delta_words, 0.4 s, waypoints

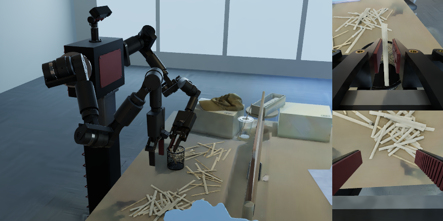R -37 704 1337, 1 100 2, -36 2 -93, 86. L 31 779 1603, -37 52 -77, -90 0 43, 18. Camera 885, 0 34 94, 100 0 0

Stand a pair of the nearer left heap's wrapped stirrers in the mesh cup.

R right 0 L right 6 up 29 away 14 tipaway 6 cw 4 tipright 5 open 15
